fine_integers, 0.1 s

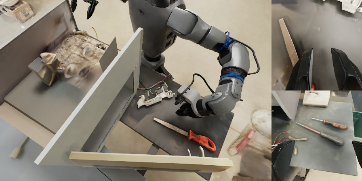R 163 -279 147, 76 30 -57, 35 -93 -2, 82. L 140 309 52, 15 -42 -89, -99 -6 -14, 25. Camera 392 333 581, -31 -33 -89, -74 68 1
16325,-27930,14665,-25888,-4597,-13492,8180,13988,30944,5246,20635,-19993,6085,2497

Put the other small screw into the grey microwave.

16324,-27934,14668,-25891,-4599,-13493,8180,11316,33110,3691,19476,-20999,3574,2602
